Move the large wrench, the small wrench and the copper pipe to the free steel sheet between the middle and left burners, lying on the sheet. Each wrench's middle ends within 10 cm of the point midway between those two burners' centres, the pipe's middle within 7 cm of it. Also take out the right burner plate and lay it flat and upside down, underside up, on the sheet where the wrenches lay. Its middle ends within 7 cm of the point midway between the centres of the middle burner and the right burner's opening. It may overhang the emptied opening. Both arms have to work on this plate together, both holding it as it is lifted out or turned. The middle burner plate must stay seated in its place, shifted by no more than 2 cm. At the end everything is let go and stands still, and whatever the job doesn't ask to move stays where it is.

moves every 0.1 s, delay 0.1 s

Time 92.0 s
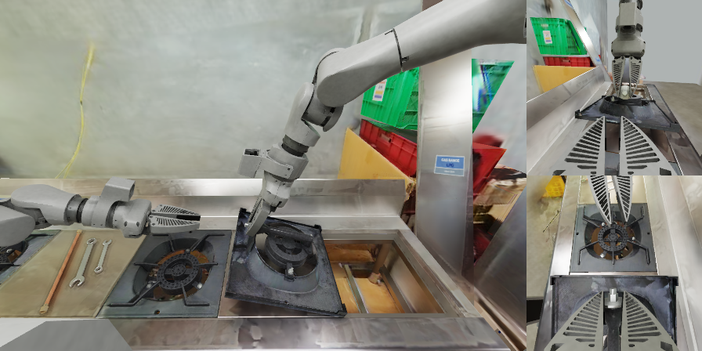C530 R490605354462592498502503600029e593495317 L459600355594531516517499402022e384529272 E500530

R484516499500499502490
R486514499e495516506
R488512500
R490511500
R493506500
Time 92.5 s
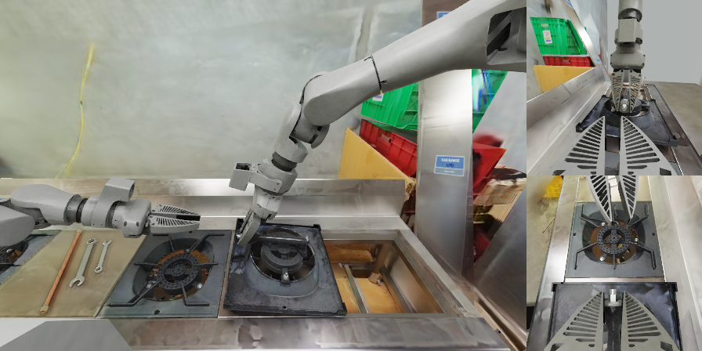C530 R485613353460592498501503600029e589501320 L459600355593532516517499402022e384529272 E500530

R494504500
R493504501
R494503501
R494502501
R494503501
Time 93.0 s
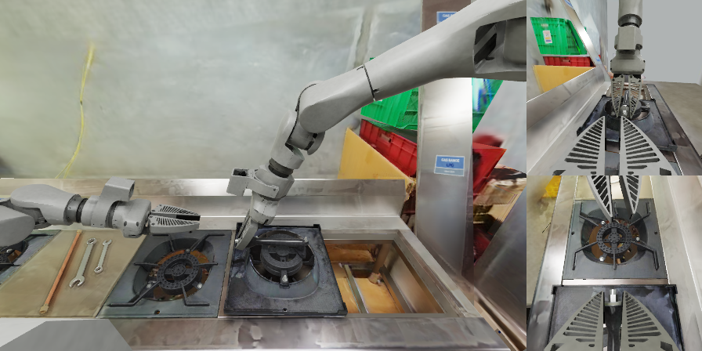C530 R484616353461592497501503600029e588503321 L459600355593532516517499402022e384529272 E500530

R494503501
R494502501
R495501502
R495502501
R496502500
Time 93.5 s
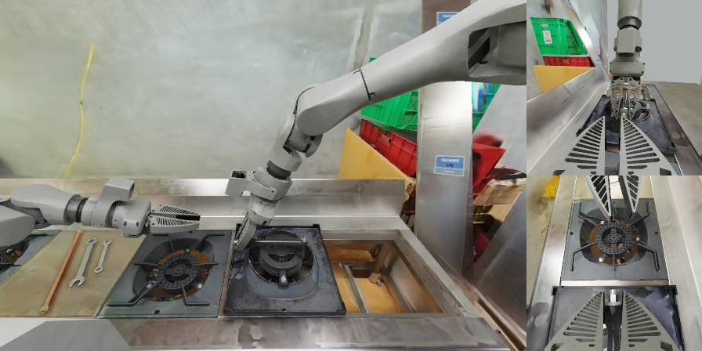C530 R483617353460592498501503600029e587504321 L459600355593532516517499402022e384529272 E500530

R500500500500500500490 B500500500
R500500500
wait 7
R499500500500500500528
R499500500500500500528
R499500500500500500525
hold
hold
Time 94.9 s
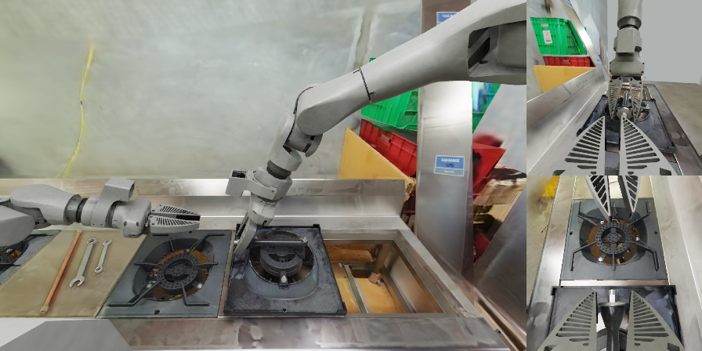C530 R483617354461592498501503600054e588503321 L459600355593532516517499402022e384529272 E500530

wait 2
R505488499
R511475500
R516468501
R518468502
R520469502
